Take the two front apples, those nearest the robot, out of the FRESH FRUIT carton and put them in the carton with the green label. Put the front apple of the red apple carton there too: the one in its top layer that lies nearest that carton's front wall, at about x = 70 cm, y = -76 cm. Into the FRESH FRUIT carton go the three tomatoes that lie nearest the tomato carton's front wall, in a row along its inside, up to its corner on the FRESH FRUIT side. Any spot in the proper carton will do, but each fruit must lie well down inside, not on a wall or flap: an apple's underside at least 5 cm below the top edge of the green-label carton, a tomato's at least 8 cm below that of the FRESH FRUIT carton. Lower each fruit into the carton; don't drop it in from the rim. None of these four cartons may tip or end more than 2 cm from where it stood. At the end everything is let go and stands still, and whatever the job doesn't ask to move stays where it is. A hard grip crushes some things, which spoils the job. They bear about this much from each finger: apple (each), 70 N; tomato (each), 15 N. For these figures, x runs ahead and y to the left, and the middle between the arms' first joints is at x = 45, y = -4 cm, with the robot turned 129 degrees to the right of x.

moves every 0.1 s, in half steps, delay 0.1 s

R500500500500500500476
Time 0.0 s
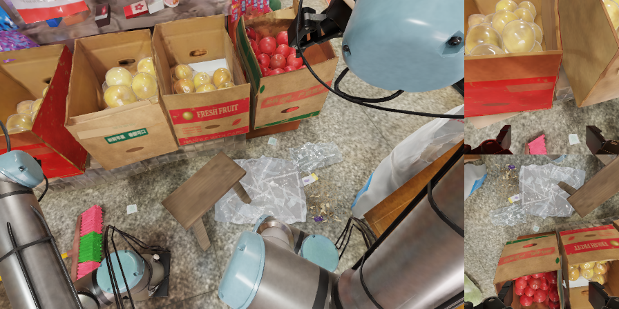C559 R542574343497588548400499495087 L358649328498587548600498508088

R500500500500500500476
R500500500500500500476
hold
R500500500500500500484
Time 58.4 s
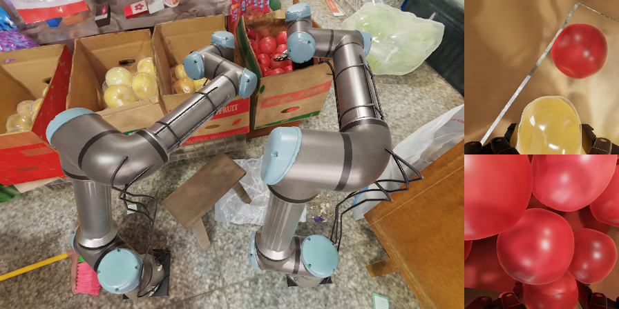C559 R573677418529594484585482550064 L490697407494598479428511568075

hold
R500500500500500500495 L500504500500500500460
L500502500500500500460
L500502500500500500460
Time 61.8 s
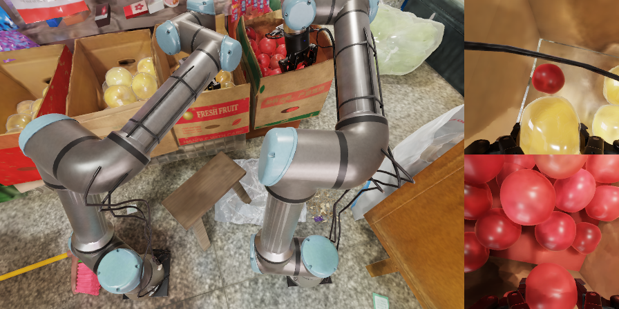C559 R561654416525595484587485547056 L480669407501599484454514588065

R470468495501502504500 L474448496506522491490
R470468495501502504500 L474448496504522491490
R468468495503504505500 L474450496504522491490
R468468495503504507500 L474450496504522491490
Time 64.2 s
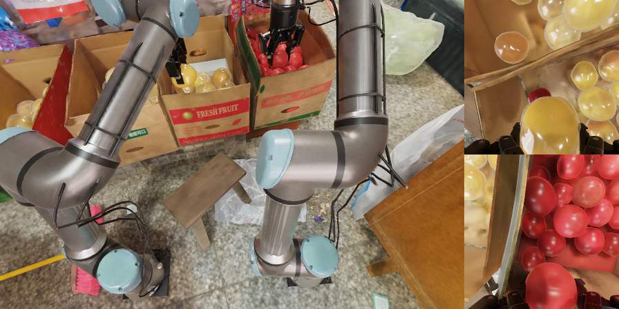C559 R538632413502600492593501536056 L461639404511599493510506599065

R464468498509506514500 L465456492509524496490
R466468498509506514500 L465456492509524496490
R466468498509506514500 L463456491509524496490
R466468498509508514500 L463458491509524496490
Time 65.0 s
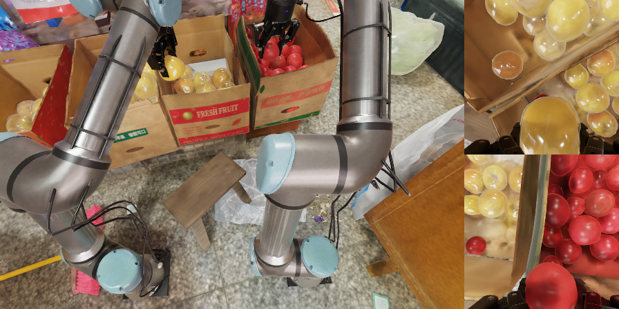C559 R529625412491600499595509530056 L453630403513599496530499595065

R464466498509506514500 L465456490509524496490
R464468498509506514500 L463458489509524496490
R466468498509506514500 L463458489509524496490
R474474498508506510500 L471466491507520497490
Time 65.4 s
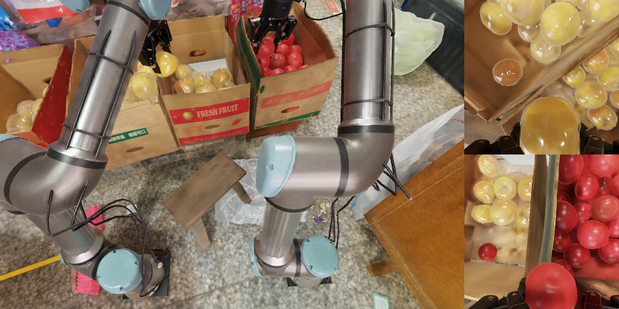C559 R525622412485599503595514528056 L449626402515599498540496592065

R482482498504504507500 L479474493505514497490
R490490498 L487482495504508499490
R494494499 L493488496
R496496499 L495492497
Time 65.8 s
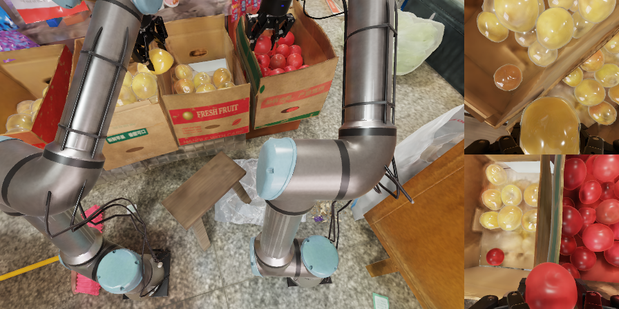C559 R523619412481598506595517526056 L446623401516599499546494589065

R498496500 L497492497
L497494497
L498496500
hold
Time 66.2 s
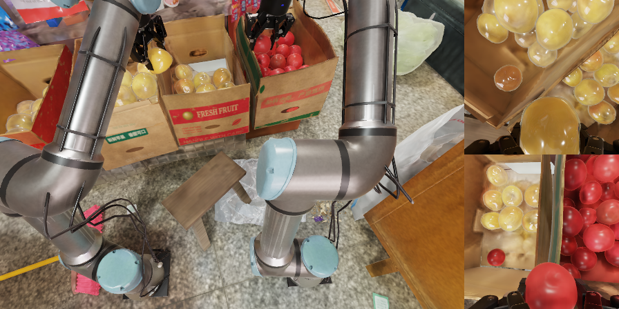C559 R522619412481598506595517526056 L446622401516599500546493588065

hold
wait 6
R490508498499500496500 L490504498500504500490
R482516496497500493500 L480506497500510500490
R472522496496502491500 L468508495502514500490
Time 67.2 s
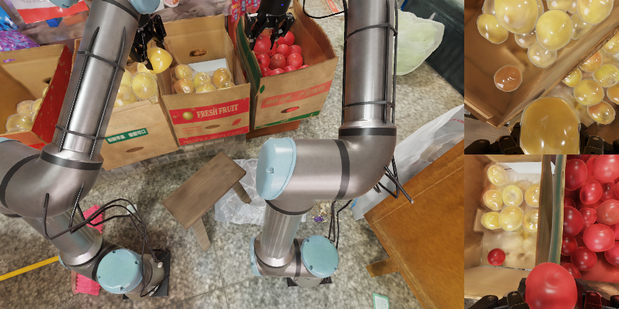C559 R522619412481598506595516526056 L446622401516599500546493588065

R468528495496502489500 L461508493502518500490
R464530496495502486500 L457506492504520499490
R462530495495502486500 L455508491504520499490
R462530495495502486500 L457510492504522499490
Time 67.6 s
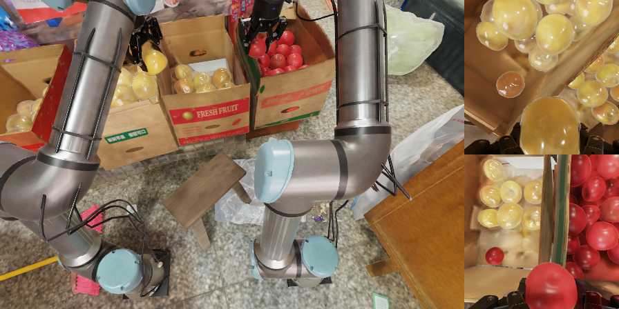C559 R518622411486599504596513526056 L441623400515599499552492585065

R462530495495502486500 L457512492504522501490
R462532495495504486500 L457514490504522501490
R462532495495504486500 L457516490504522501490
R462532495495504486500 L457516490504522501490
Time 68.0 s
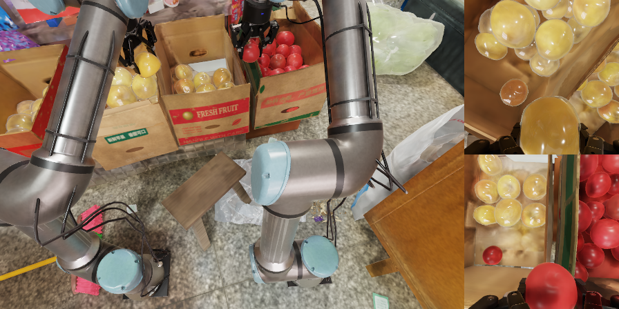C559 R514625411492600502597508525056 L436625399515599499559491580065

R462532495497502487500 L457516492504522501490
R464532494497502487500 L459520492504522501490
R464532494494502488500 L461522493503524503490
R464534494494502488500 L463526491503524503490
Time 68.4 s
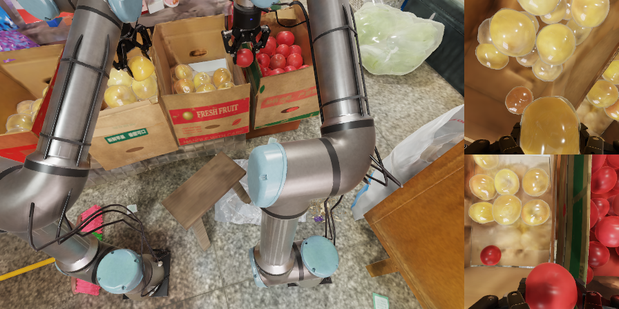C559 R509629410497600500597503523056 L431627399515599499566490574065

R464534494494502488500 L463526491503524503490
R464536494494502488500 L465528492503524503490
R467536492494502488500 L465528492503524503490
R469538493494500488500 L469530493503524503490
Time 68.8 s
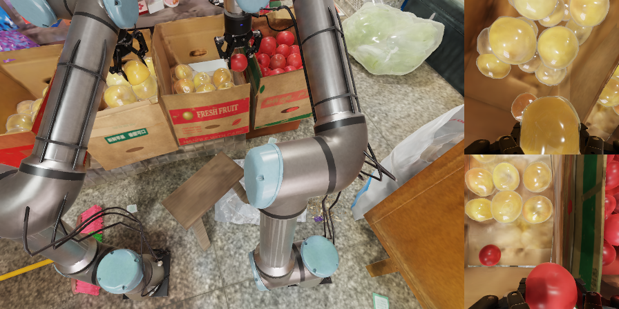C559 R505633409502600498597499523056 L427631398514599499573490567065

R469538493494500488500 L471534493503522503490
R471538493494500488500 L473536494503522503490
R471540493494500488500 L475538494503522503490
R471540493494500488500 L475538494503522503490
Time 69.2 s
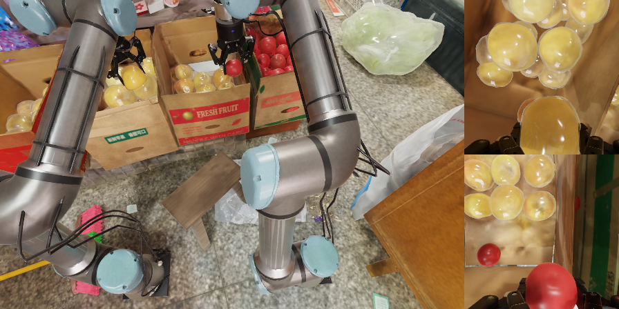C559 R502638409507600496597494523056 L423635397512599499580491560065

R471540493494500488500 L477538495503522505490
R475542492494500490500 L481540495501522504490
R477542493494498492500 L483540494501522504490
R479544491494498492500 L487542495501520504490
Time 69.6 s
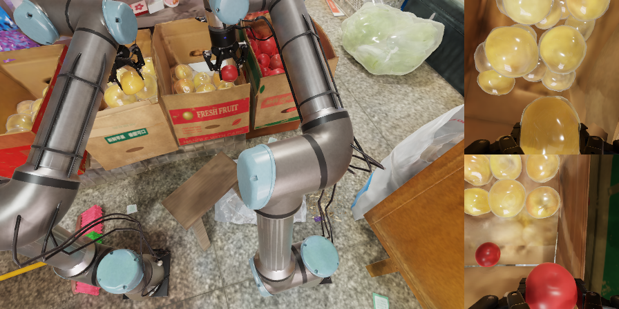C559 R498643408511599494597490523056 L421640396511599499585491552065

R481546494494498492500 L487542495501520504490
R481546494494498492500 L489544495501520504490
R481546494494498492500 L489544495501520504490
R481546492494498492500 L489544495501520504490
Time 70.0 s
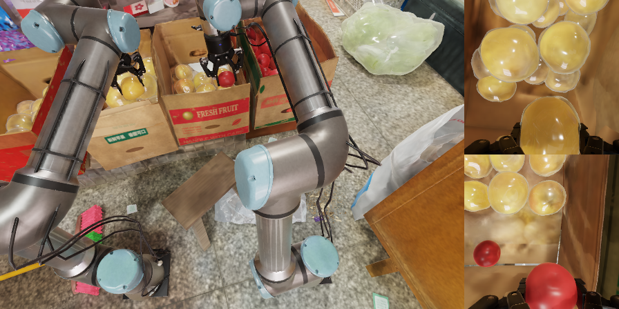C559 R496648407514599491596488524056 L419645396509600498589493545065

R485546492493496494500 L491544496501518504490
R490548491495496495500 L493544496501518504490
R492548492495496497500 L495544497501518504490
R494548492495496497500 L497544497501518504490
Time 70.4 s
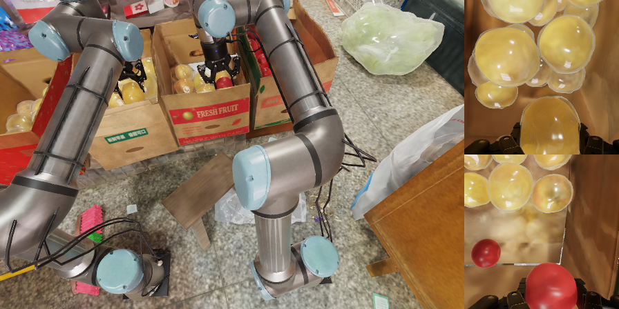C559 R494653406517598489596486526056 L418650396507600498592495538065

R496548491495494497500 L497544497501518504490
R496548491494494499500 L497544497501518504490
R498548491494494499500 L497544497503518505490
R498546491494494499500 L499544498503518505490
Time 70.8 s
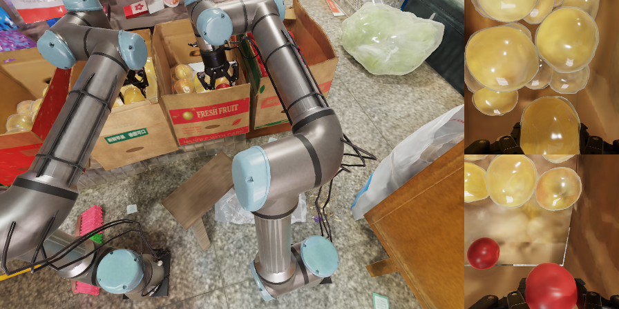C559 R493660405519597486595486528056 L417656395505600497595496531065

R498544491494496499500 L499544498501518504490
R500544492494496499500 L499544498501516504490
R500546492494496499500 L499544498501516504490
R502546492494494499500 L499544498501516504490
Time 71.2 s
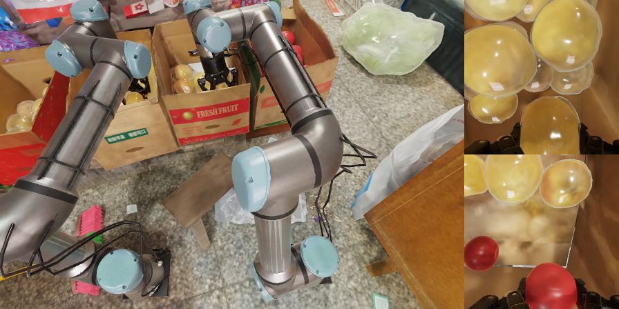C559 R493665404520597484594486531056 L417662395503600498597498525065

R502548492494494499500 L497544497501516504490
R502548492496494499500 L497544497501516504490
R502548492496494499500 L497546497501516504490
R502548490496494499500 L499544498501516504490
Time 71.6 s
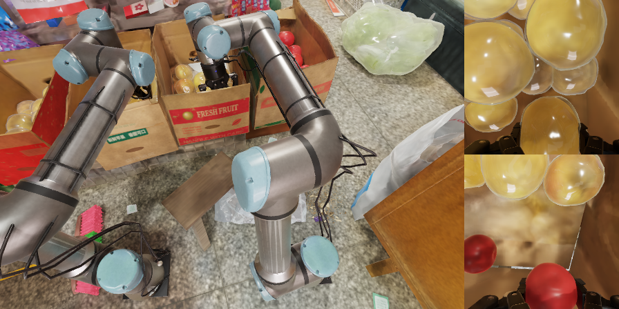C559 R493671403521596482593486533056 L417667395501600498598499519065

R502546490496496499500 L499546498501514504490
R502546492 L499544498501512502490
R504546493498498501500 L499544498501508502490
R504544493498498501500 L499544498501508502490
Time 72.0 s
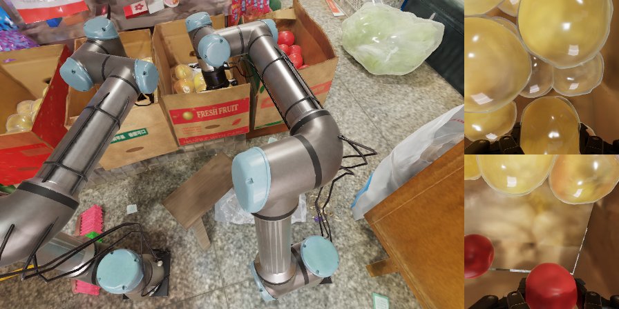C559 R494677402521596481593486535056 L416673395499600498599501513065

R504542493 L500542498500506502490
R503540495498498500500 L500540500
R503536495 L500536500500506500490
R503534497 L500534500
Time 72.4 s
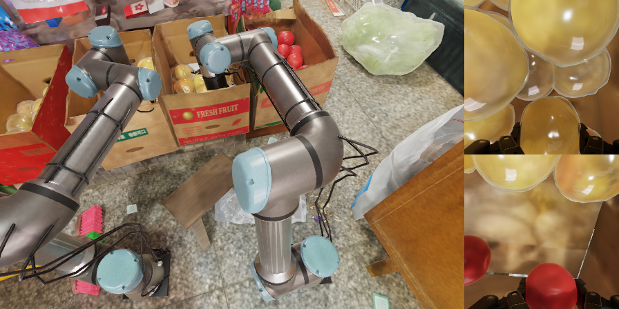C559 R494683402521596480592487536056 L416678395498600498599502511065

R503530497 L500532500
R503528497498498500500 L500528500500504500490
R501522496 L500522500
R501520496 L500520500
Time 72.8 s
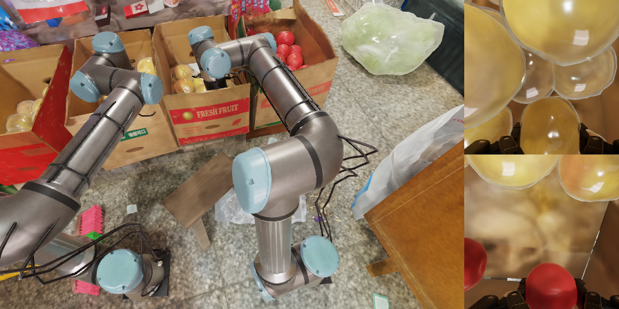C559 R494687401522595480592487537056 L416682395498600498600502509065

R502518499 L500520500
R502518499 L500518500
R502518499 L500518500
R502516499 L500516500
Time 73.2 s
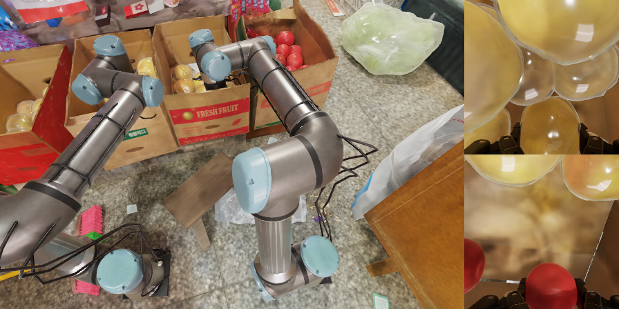C559 R494689401522595479592487537056 L416684395498600498600502508065

R502516499 L500514500
R502514499 L500514498
R502512499 L500512498
R502510499 L500512500
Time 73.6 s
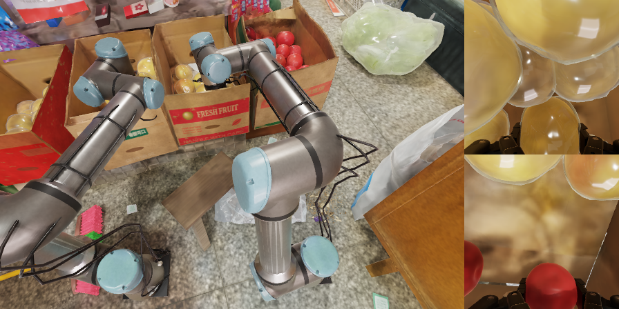C559 R494691401522595479592487537056 L416686395498600498600502508065

R502508500 L500510500
R502508500 L500508500
R502508500 L500508500
R502508500 L500508500
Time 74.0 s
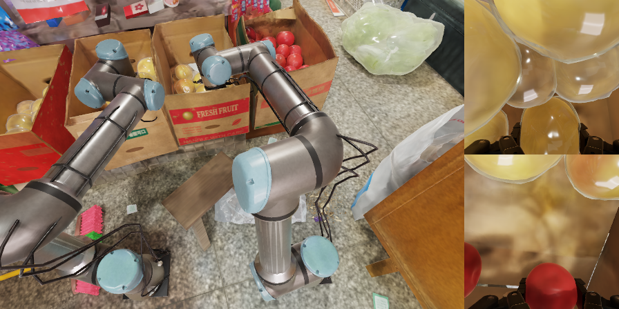C559 R495692401522595479592487537056 L416687395498600498600502508065

R502508499 L500508500
R502508499 L500508500
R502508499 L500508500
R502506500 L500508500
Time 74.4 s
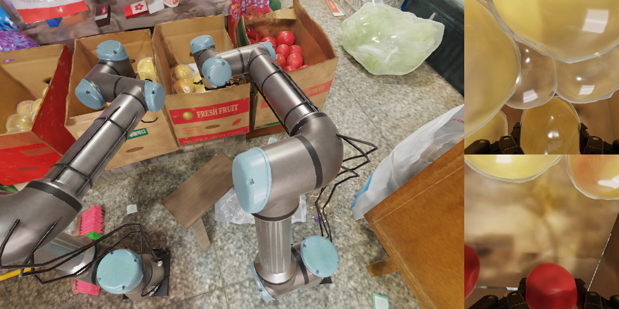C559 R495693400522595479592487537056 L416688395498600498600502508065

R502506500 L500508500
R502504500 L500508500
L500506500
L500506500
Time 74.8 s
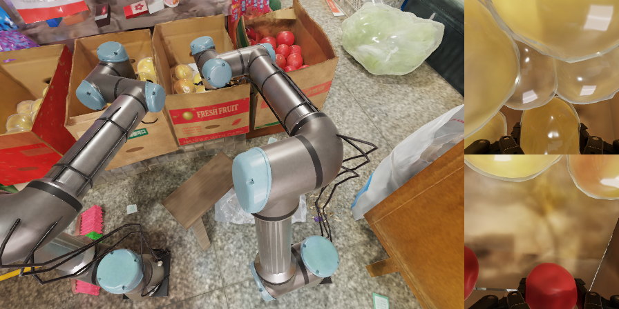C559 R495694400522595479592487537056 L416689394498600498600502508065

hold
hold
hold
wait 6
R500502500500500500510 L500498500500500500514
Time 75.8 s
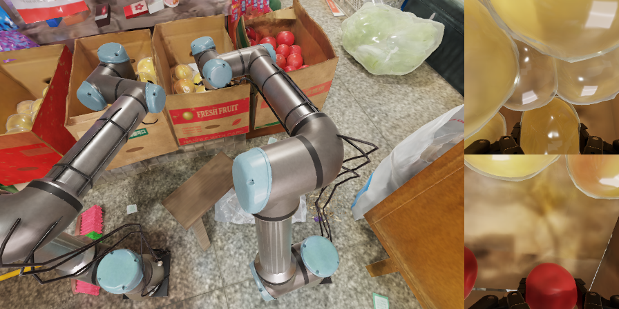C559 R495694400522595479592487537056 L416689394498600498600502508065

R500502500500500500510 L500498500500500500509
R500502500500500500510 L500498500500500500509
R500502500500500500510 L500498500500500500509
R500500500500500500506 L500498500500500500508
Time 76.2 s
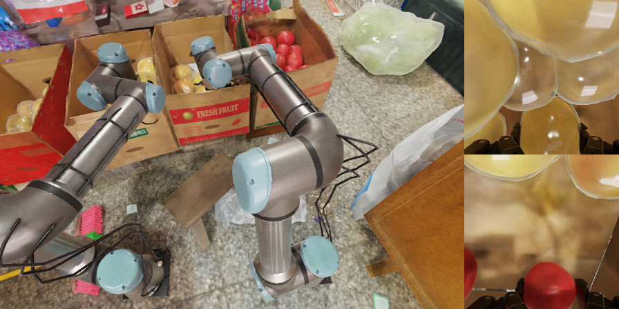C559 R495694400522595479592487537063 L416689394498600498600502508070

hold
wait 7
R498490501 L500490500
R495480503 L500478500
R495468505 L500466500
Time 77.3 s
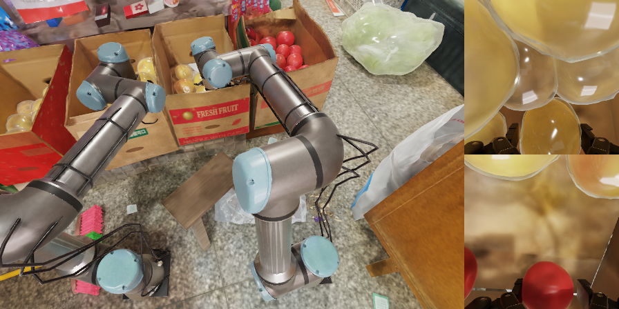C559 R495694400522595479592487537065 L416689395498600498600502508073

R492462506 L500456500
R492460506 L500452500
R492460506 L500450500
R490460506 L498450500
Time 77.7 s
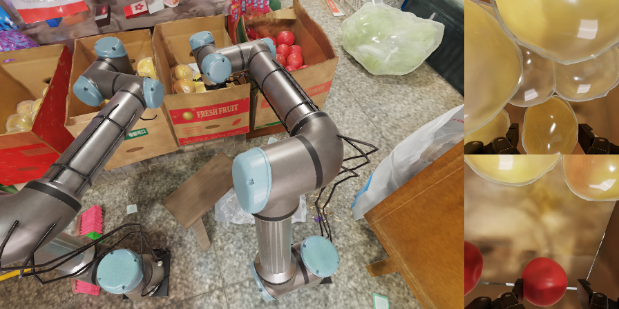C559 R494690401522595479592487537065 L416684395498600498600502508073

R490460506 L498450500
R492460506 L496450499
R492460506502502500500 L492450498
R494460507 L488450497502500500500
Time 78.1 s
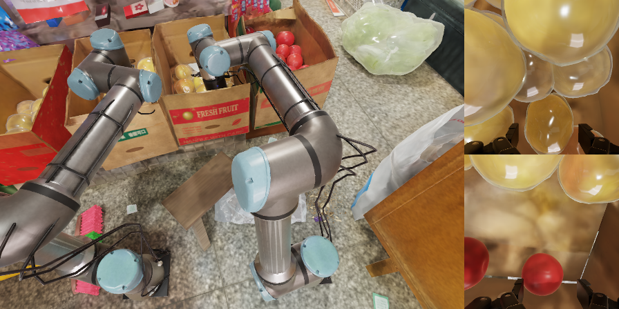C559 R494685402522595479592487537065 L416678395498600498600502508073

R495458505504502499500 L486450497
R495458505 L484450496
R497458505 L485450494
R497458505502502499500 L485452494
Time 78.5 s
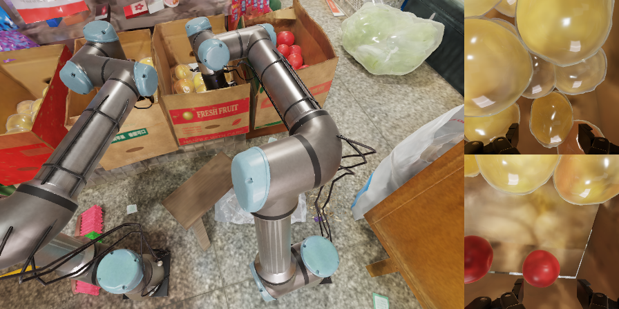C559 R493679402522596481592486536065 L414672394498600499600502508073

R497458505 L485452494502498500500
R497460503504504499500 L485452494
R499460504504504499500 L482452496
R499460504507504497500 L481454495
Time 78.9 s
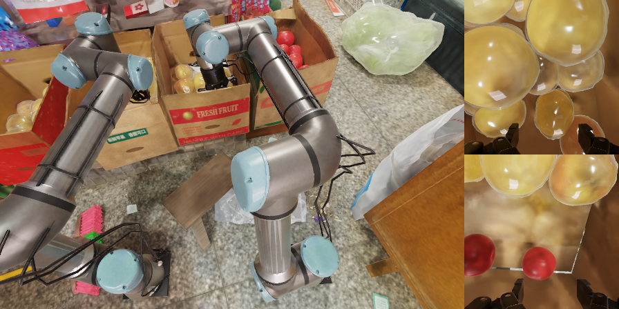C559 R493674403522596482592485535065 L413667394498600499600502508073

R501458502507504497500 L479454495502500500500
R501456502507504497500 L479454493
R501454502507504497500 L479454493504500501500
R501454502507504497500 L479454493
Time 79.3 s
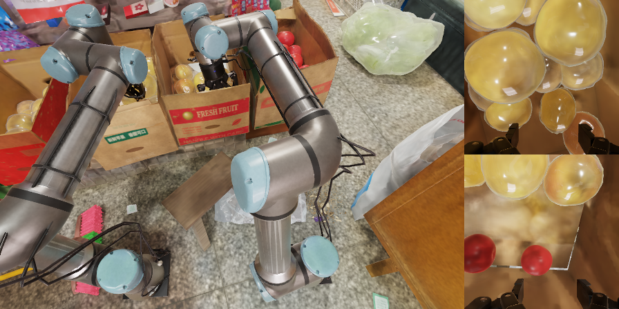C559 R493669403523596484593484533065 L411661393498600500600502509073

R500454502506504499500 L479454493
R500454502506504499500 L477454493502498500515
R501454502506504499500 L477454493502498500515
R501454502507504497500 L475454492502498500515
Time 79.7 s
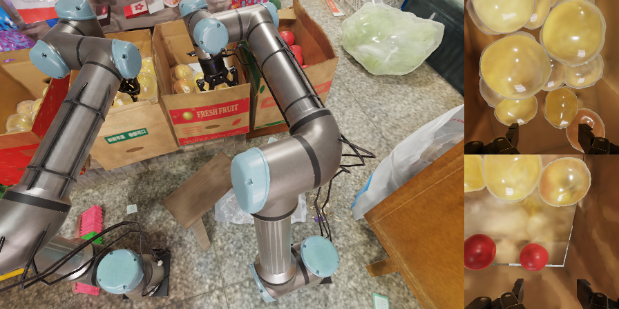C559 R493664404523596486593482531065 L408656392498600501600502509073

R501454502505504497500 L475456492502498500515
R501454502505504497500 L475456492502498500505
R501456502505504497500 L475456492
R501458504505504497500 L475456492
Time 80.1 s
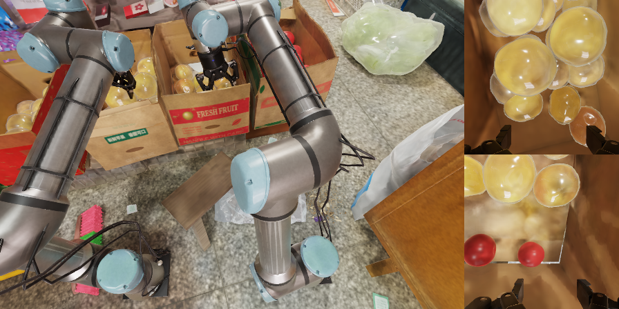C559 R494658404524596488594480529065 L405651392497600502600502510088

R501460504506504499500 L475456492
R503460503506504499500 L471460491
R505460503506504501500 L469464491
R507460504504504501500 L465466490
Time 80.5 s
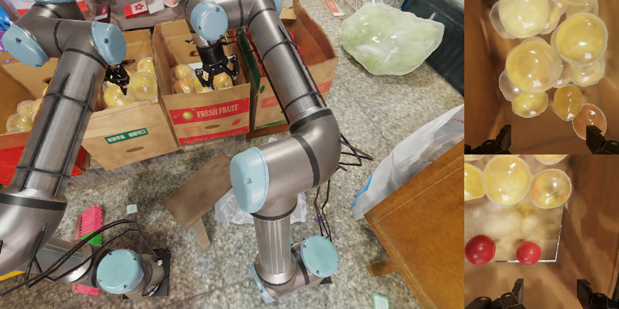C559 R494653404524596489594479527065 L402645391497600502599502510088

R509458504504504501500 L465468490502500500500
R511456505504506501500 L463468489
R511458505504506501500 L463468489
R511460505504506501500 L464466487
